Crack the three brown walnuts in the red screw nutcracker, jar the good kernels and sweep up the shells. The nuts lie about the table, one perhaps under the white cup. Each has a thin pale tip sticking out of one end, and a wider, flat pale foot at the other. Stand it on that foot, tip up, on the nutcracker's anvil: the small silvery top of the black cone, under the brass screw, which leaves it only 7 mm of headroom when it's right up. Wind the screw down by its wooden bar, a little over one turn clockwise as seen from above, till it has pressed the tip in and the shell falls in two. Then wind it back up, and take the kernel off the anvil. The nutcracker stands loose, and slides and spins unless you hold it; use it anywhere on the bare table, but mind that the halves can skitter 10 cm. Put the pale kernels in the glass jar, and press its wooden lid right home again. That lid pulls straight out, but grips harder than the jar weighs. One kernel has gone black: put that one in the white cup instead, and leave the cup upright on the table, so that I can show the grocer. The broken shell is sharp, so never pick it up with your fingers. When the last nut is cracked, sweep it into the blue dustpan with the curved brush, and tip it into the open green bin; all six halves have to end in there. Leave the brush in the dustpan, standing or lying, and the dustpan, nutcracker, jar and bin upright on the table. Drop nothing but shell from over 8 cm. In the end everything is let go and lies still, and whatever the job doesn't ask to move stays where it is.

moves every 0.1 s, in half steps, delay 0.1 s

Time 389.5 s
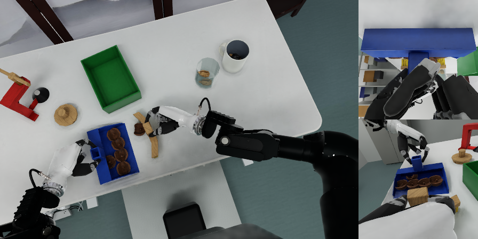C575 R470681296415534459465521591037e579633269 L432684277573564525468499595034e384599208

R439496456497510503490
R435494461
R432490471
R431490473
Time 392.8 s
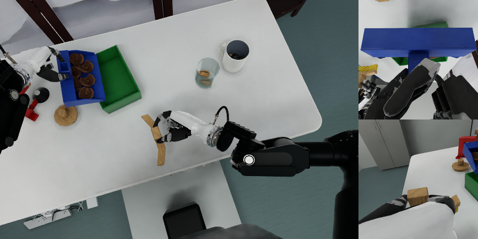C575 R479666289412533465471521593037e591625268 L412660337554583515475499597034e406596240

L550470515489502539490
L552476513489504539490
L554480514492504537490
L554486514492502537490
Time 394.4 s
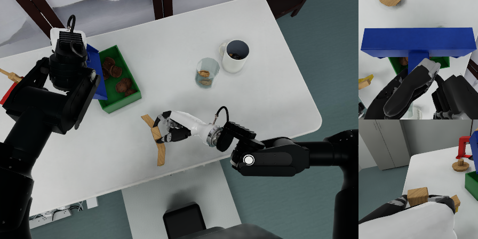C575 R479666289412533465471521593037e591625269 L427653341511599503477500597034e427590249

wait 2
L492502497503500492490
L487502496503500484490
L465504490506498468490
L451504488511498455490
L434506482513496449490
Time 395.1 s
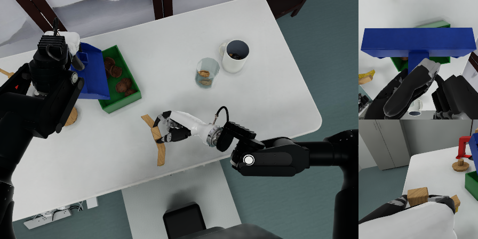C575 R479666289412533465471521593037e591625269 L423654340532595508478499598034e417590245

L436506478513496448490
L465488448510494459490
L493470422508494471490
L520466401507496479490
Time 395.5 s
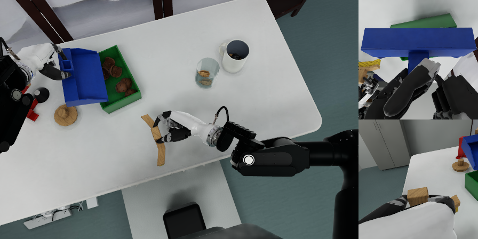C575 R479666289412533465471521593037e591625269 L418652330558580515476499597034e400589232

L524472390507492485490
L535486383504494487490
L536492381504496487490
L532510391504496487490
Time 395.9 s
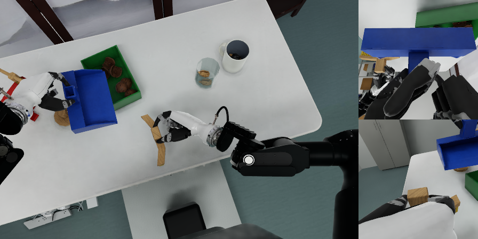C575 R479666289412533465471521593037e591625269 L425649307565573521472498596034e389586214

L527530399504494489490
L525560413501494490490
L525578426501496490490
L521602437499498489490
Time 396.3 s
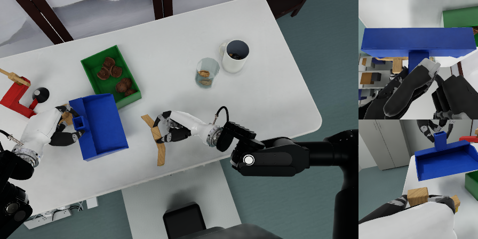C575 R479666289412533465471521593037e591625269 L430657291569568526468496595034e384588204

L520616446499498491490
L518608458496498492490
L518590466496500492490
L511562480
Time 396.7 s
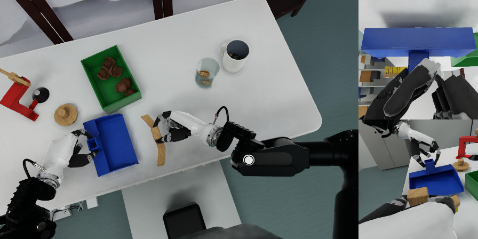C575 R479666289412533465471521593037e591625269 L433679282572564528466497594034e384597207

L508546488
L507520498500502500528
L505506497500502500528e498514493
L503504497498500499517e497510491
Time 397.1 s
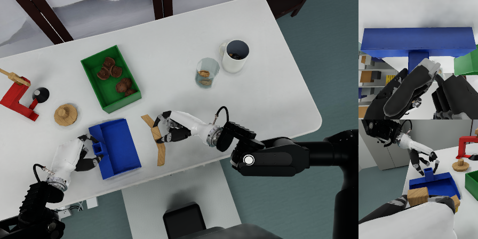C575 R479666289412533465471522593037e591625269 L434684281572564527467498594042e385602209

L498506493498498499505
L501504496
hold
hold
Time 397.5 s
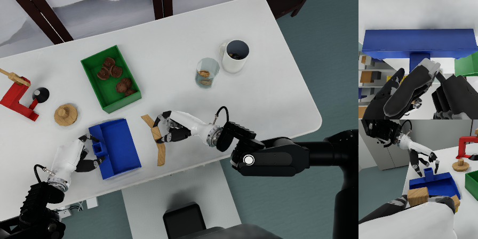C575 R479666289412533465471522593037e590625269 L434685281572564527467498594050e384602207

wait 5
R479500499 L489482496
R459500497 L478466490
R412498492 L449458514503502505500
R377498488502496501490 L430458533503506509500
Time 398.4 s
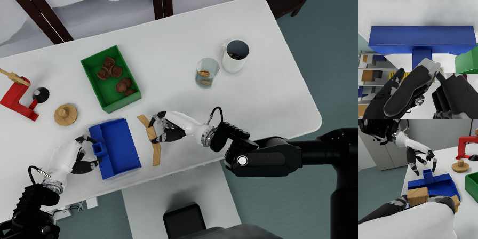C575 R471667290412534467473522594037e582627271 L431681280573564524469499595050e383600205

R367492481501492503490 L408474568506510515496
R377490482499494502490 L395492592507514517500e504508520
R414494486 L397510600508516520500e511528544
R443494487 L402530592504516518500
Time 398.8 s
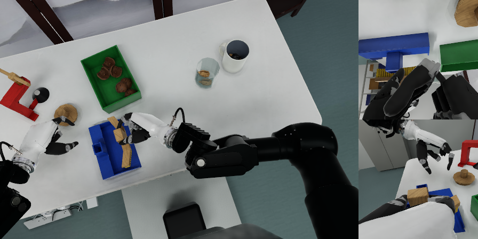C575 R449666287413533464470522593037e563630274 L410678296567571521479491597050e384599207

R475498494e474486508 L416538580503514516500
R491498495e490482511 L429536573504512514500
R499494504 L454530548503510511500
R501496504 L475520532502506507500
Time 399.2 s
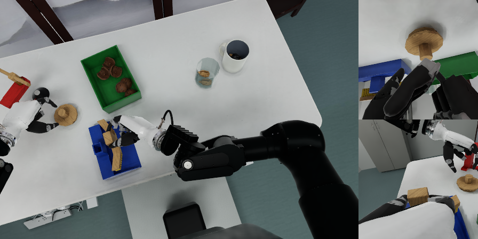C575 R445666286413533463469522593037e558629275 L396684309561577517488488599050e388606217

L491510514
L499504504
hold
hold
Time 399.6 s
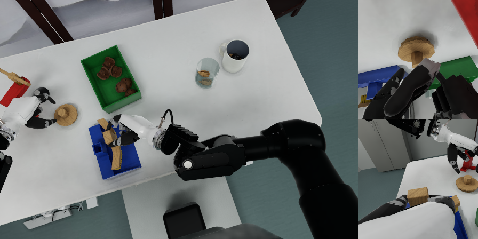C575 R446666287413533464469522593037e558629275 L394686312560578516490487599050e391609221

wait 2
R502522501499498502490
R503544503
R505564504
R501564498
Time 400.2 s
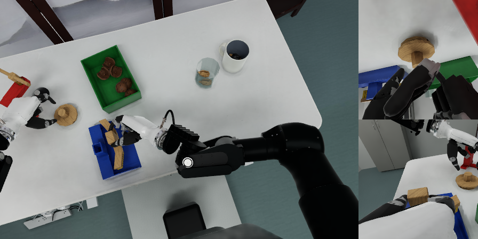C575 R446673288413532463468521593037e558631273 L394686312560578516490487599050e391609221

R499550496
R499534496
R499516497499500502524
R499508497499500502524
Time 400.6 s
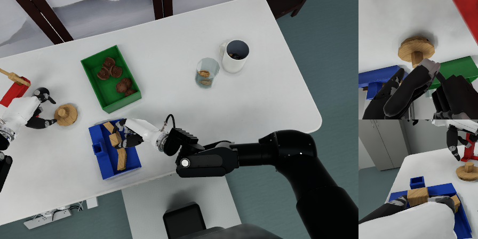C575 R446680288413532463469521593037e558635271 L394686312560578516490487599050e391609221

R499502497500500500515
R498502499500500500505
hold
hold
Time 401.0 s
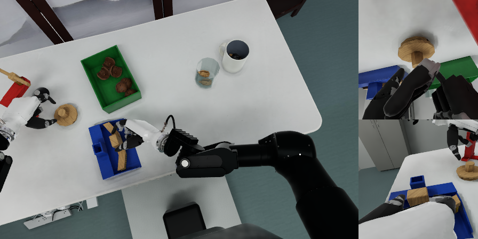C575 R446680287413531463468521592050e558635271 L394686312560578516490487599050e391609221

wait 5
R513488504
R526476511
R552468528503504499505
R571464539505506497505
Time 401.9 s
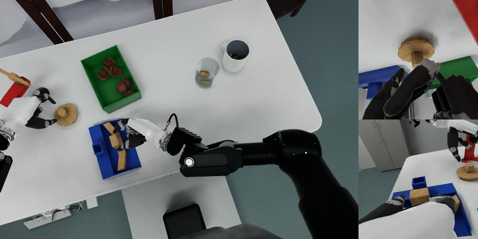C575 R449678288413531463468521592051e562634272 L394686312560578516490487599050e391609221

R596474553508512496510
R614484563511518497510
R623490567512520496512e600484479
R624490565512520496510e596484471
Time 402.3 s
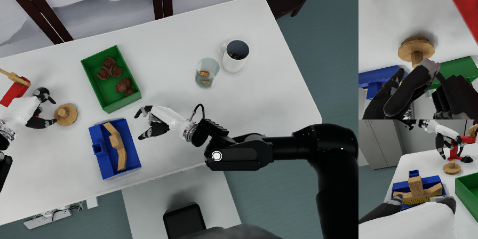C575 R471671300410535474478514596062e580628272 L394686312560578516490487599050e391609221

R625498561510520495512
R623494562510518495509
R622494564512520496512
R622498564512522496509e568482455
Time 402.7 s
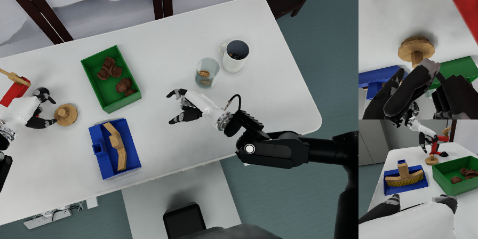C575 R494669312408538489490506599074e596624265 L394686312560578516490487599050e391609221

R615512566513524494510e551496454
R612530563513526492508
R604540567517530493510
R598544573519530494508
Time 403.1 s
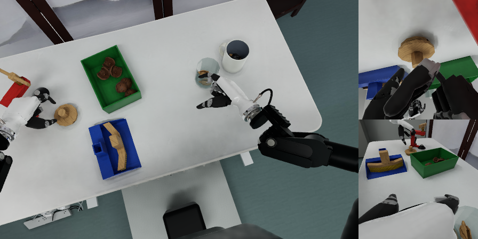C575 R513671324409541507506496600083e603624259 L394686312560578516490487599050e391609221

R580548563516528495508e492550468
R566542556514526496506e484558467
R542544525504516499505
R525528515504510499500
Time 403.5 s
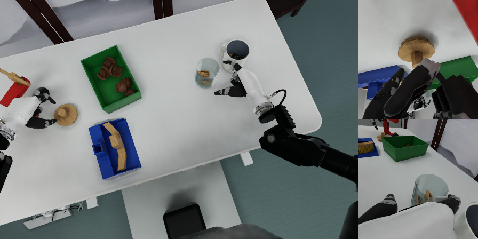C575 R530680337414542530525483595089e602631254 L394686312560578516490487599050e391609221

R509508510503506499500
Re497510491
Re499508491
R499506496
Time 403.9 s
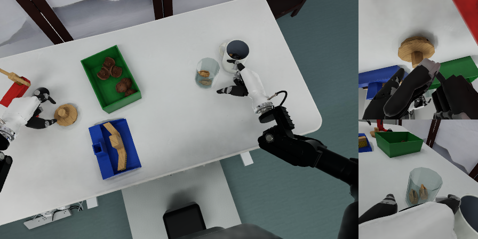C575 R531680339415542533527481594090e601634252 L394686312560578516490487599050e391609221

R499504497
hold
hold
hold
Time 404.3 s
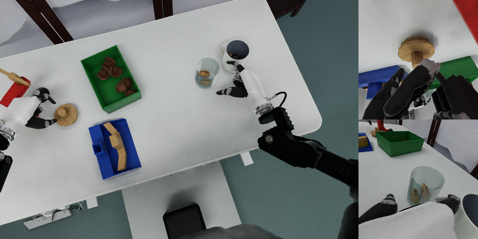C575 R531681339415542532527482595090e600635252 L394686312560578516490487599050e391610222

R488506511 L506514502
R475514519 L513528504
R465516522 L518536504
R463516523e458538501 L518536504
R465514522e458538494 L513526504
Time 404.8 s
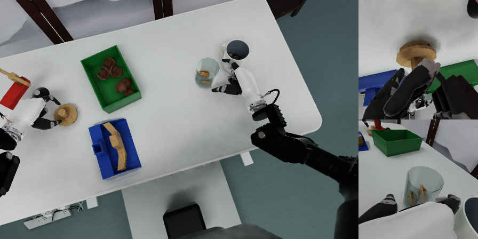C575 R526682344415542533527480594090e595638254 L396692313560578516490487599050e393613223

R468528513 L509516503
R476520509 L504506501
R482504509
R492504504500498500466 L499500502500500500460
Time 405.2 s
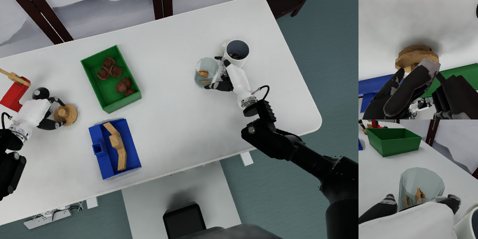C575 R522686346415542533528482594090e589642254 L398694313560578516490487599050e394615224

R498502499500498500466e494510492 L499500502500500500460
R499504497500500500486e497510491 L500500500500500500487
R499506496499500502491 L502500501500500500490
R499504497498500499491 L502500501500500500490
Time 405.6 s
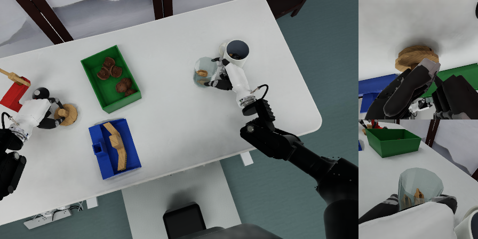C575 R521686347415541533527481594071e588643254 L398694313560578516491487599023e394615224

R503504499498500499491 L500500500500500500490
R501504498
R503504499
R503504499
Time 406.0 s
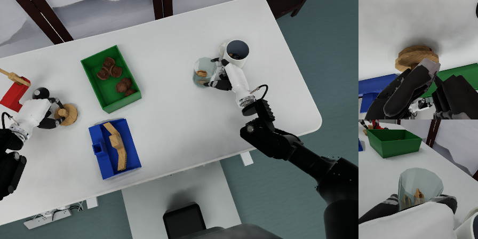C575 R521686346415541532527481595071e588643254 L398694313560578516490487599023e394614224

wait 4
R496486492500498500490 L504476499
R490470486500496500490 L509452499
R459474452502480501490 L544434494506508500490
R434478425504466501490 L579432484511516499490
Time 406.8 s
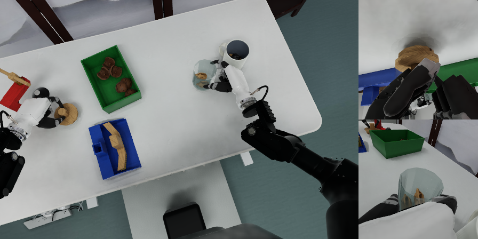C575 R519685343414542529524483596071e590643253 L401689312561578515491487599023e392611222

R424486411504462501490e514506477 L600434479511520497490
R427484414506464502490e507508479 L598434478511518497490
R423488409503464505490 L602436479513518498490
R423486409503462505490 L602438479513518500490
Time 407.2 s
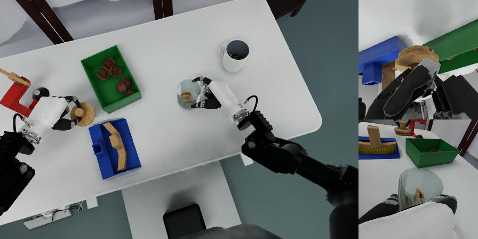C575 R503685321410543502494484598071e593643250 L424675307564576513506479598023e388602217

R423482415503464503490 L607450477511520499490
R423482415503464503490 L611458478511520497490
R427482423504466506490 L615472477511520497490
R434486433504470506490 L620480475513522498490
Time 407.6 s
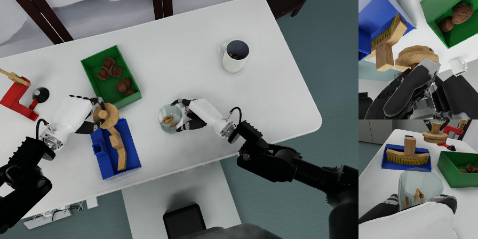C575 R490686305411542481472484595071e592643250 L443667303566575510517472595023e388599218

R461498466505484504490 L623490474511522497490
R481508494503494503490 L623496474511522497490
R492506504 L609500476509520497490
R497504501 L596502477507518498490
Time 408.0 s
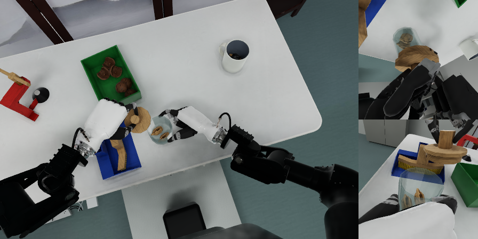C575 R484686298413540472463481591071e589645250 L467665298567573507530464588023e392602224

R502504501 L565502484504512499490
R502504501 L542498489503508499490e508524507
R502504501 L518500496e501520498
R502504501 L506504496
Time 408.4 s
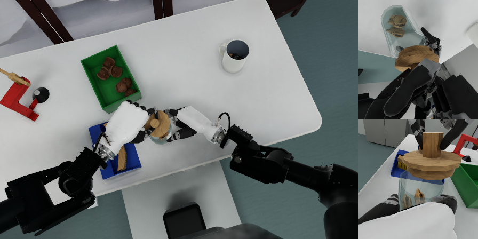C575 R483686298413540472463481591071e588645251 L479665296568573505536460584023e395605229

R502504501
R502504501
R502504501
R502504501
R502504501
R502504501
R502504501
R502504501
R502504501
R502504501
R502504501
R502504501 L498506499
R502504501 L496514499
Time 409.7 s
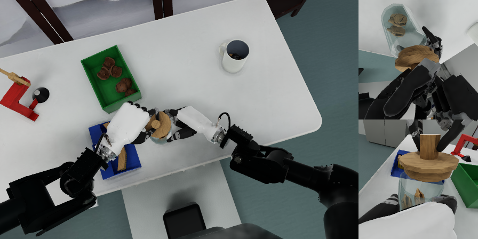C575 R483686298413540472463481591071e588645251 L479665295568573504536461584023e395606229

R502504501 L496518499
R502504501 L498518499
R502504501 L500518500
R502504501 L500518500e500524494
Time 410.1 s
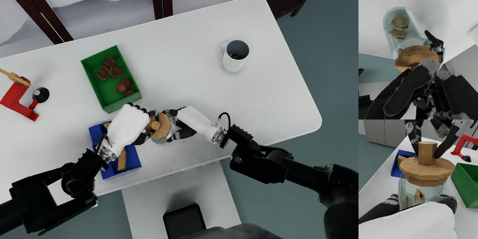C575 R483686298413540472463481591071e588645251 L478668295568573504536461584023e396608228

R502504501 L495512490e492520485
R502504501 L490508480
R502504501 L491504484
R502504501 L497506497488500504490
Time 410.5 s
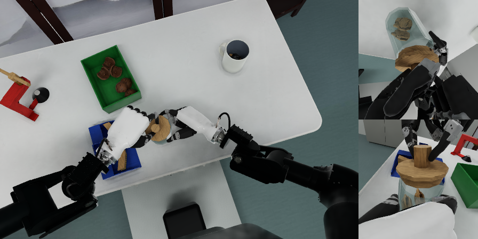C575 R483686298413540472463481591071e588645251 L478669294569572505537460584023e395610227

R502504501 L500512506473500510490
R503504503 L501514509468502514490
R503504503 L501514509469502517490
R503504503 L501510504482502511490
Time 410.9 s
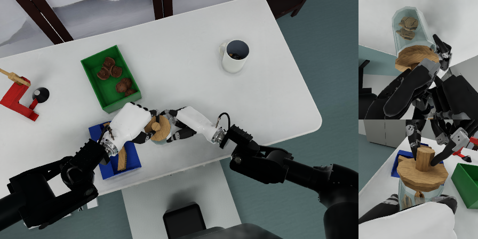C575 R483686298413540472462481591071e588645251 L478671295564576491538478590023e397606230

R503504503 L501510504492502506490
R503504503 L500512506492500504490
R503504503 L499508504494500504490
R503504503 L500504500
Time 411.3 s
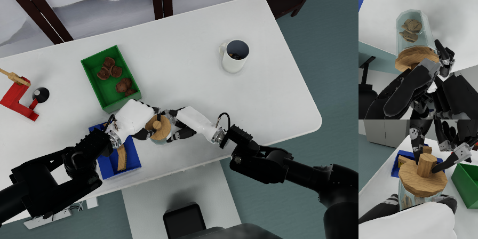C575 R483686298413540472462481591071e588645251 L479672296561578485540487591023e399605233

R503504503
R503504503
R503504503
R503504503
R503504503
R503504503
R503504503
R503504503
R503504503
R503504503
R503504503
R503504503 L500506500
R503504503 L500512500
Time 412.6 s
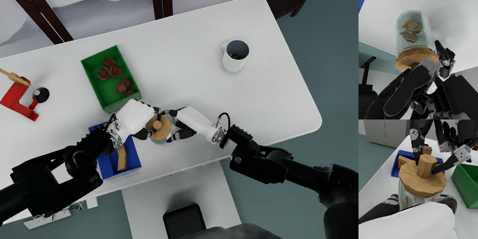C575 R483686298413540472462481591071e588645251 L479673296560578485540487591023e400605234

R503504503 L500512500
R503504503 L497514497500490500490
R503504503 L496516494500482500490
R502504501 L496516492498504499490
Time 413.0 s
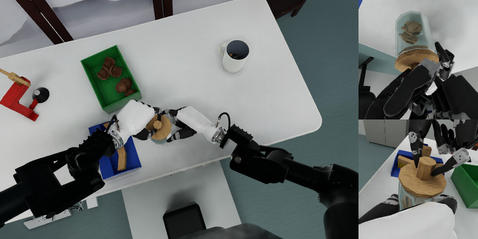C575 R483686298413540472463481591071e588645251 L479673296561578488536486592023e400605234

R502504501 L496516492497528501490
R502504501 L496514492497512503490
L496512494497490503490
L496512492497490501490
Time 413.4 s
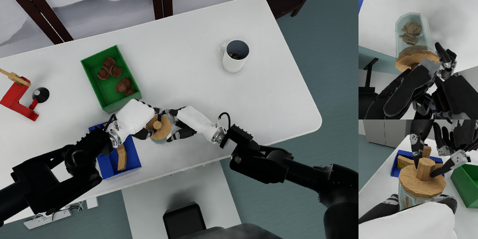C575 R483686299413540472463481591071e588645251 L479674296560578485542485590023e400606234

L496512492
L496510492
L496510494
L496512494
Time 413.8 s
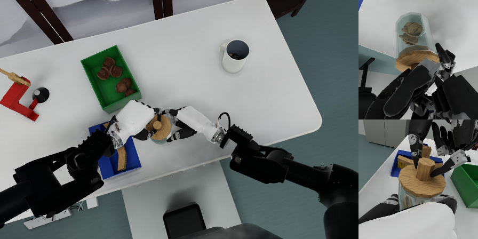C575 R483686299413540472463481591071e588645251 L479674296561578486539485591023e400606234

L498510493
L496510492
L496510494
L496510494
L498510493
L498510493
L496512494
L496512494
L498514493496502507490
L500518494494506513490
L500518494494504511490
L500516494496502505490
L499516491
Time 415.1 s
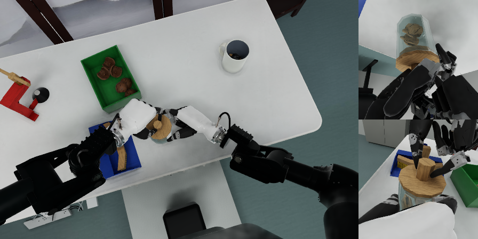C575 R483686299413540473463481591071e588645251 L479674297557580485542488590023e401605235

R501504498 L499516491
R501504498 L499516491
R499504497 L499516491
R499504497 L499516491
R501504498 L499516491
R501504496 L499516491
R499504496 L497516491
R499504496 L497516491
R499504496 L497516491
R499504496 L497516491
R499504496 L495516490495514503490
R499504496 L491516490495528503490
R499504496 L491518490497498503490
R499504496 L492518491497462503490
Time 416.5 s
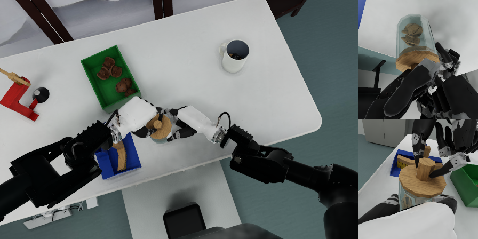C575 R483686299412540473463481591071e588645251 L479674297556580480549488586023e401604235

R499504496 L495518490495482503490
R499504496 L496518488495516503490
R499504496 L495518490497514503490
R499504496 L494516492497504503490
